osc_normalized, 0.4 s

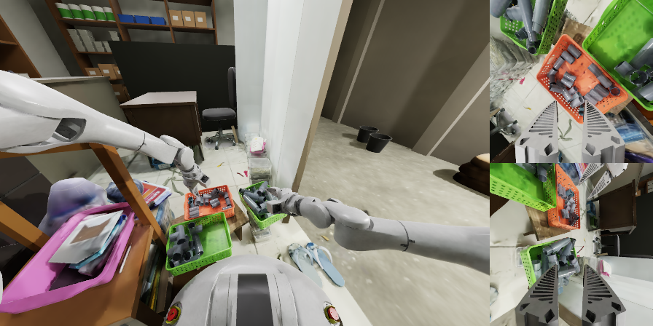R 547 -100 227, 75 32 -58, 57 15 81, 63. L 638 273 186, 37 1 -93, -82 47 -33, 65. Base. Camera 39 23 759, 84 0 -54, 0 -100 0

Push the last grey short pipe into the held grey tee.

done
